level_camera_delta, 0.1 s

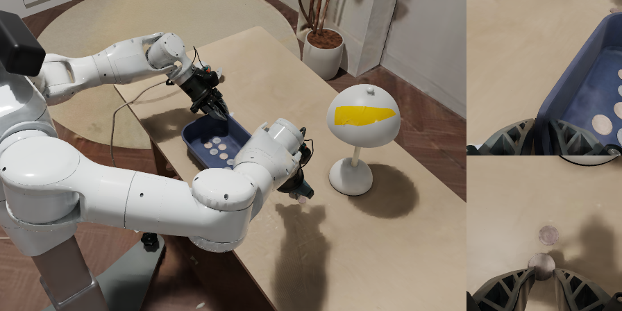R 151 1041 815, 22 95 22, 71 -1 -70, 23. L -28 1039 1101, 65 71 -28, -36 -4 -93, 11. Camera 1086, 0 74 67, 100 0 0

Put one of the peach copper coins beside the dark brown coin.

R502513496500500500493 L500500500500500500493
